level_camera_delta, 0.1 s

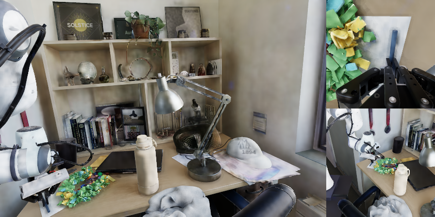R -529 470 574, -15 98 14, -69 -1 -73, 8. Camera 489, -1 19 98, 100 7 0

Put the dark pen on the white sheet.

R502501498501502500492
